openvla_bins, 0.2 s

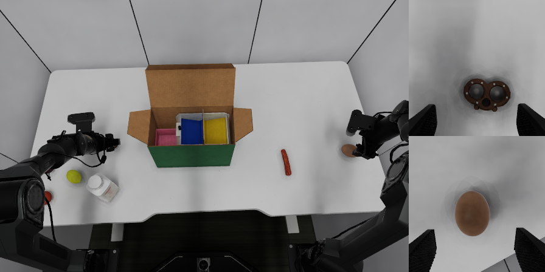R 493 23 866, -1 33 94, 47 -83 29, 68. L -338 26 895, -2 2 100, 99 -10 3, 67. Camera 880, 0 -42 -91

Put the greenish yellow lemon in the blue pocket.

128 128 128 128 128 128 176 119 138 121 119 121 104 174
